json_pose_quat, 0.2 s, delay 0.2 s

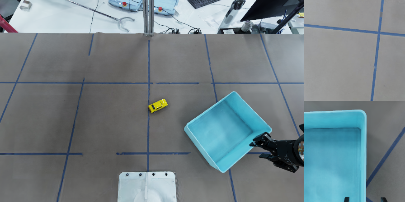R 219 -446 146, 5 3 -100, -83 -55 -6, 49. L 465 867 240, -1 4 -100, 7 -100 -4, 88. Camera 228 -18 691, 35 -1 -94, -1 -100 1
{"right": {"position": [0.219, -0.446, 0.146], "rotation": [0.025, -0.881, 0.473, -0.014], "gripper": 0.049}, "left": {"position": [0.465, 0.867, 0.240], "rotation": [0.020, -0.999, -0.037, 0.003], "gripper": 0.088}}

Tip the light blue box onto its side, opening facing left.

{"right": {"position": [0.217, -0.445, 0.082], "rotation": [0.025, -0.879, 0.476, -0.014], "gripper": 0.032}}
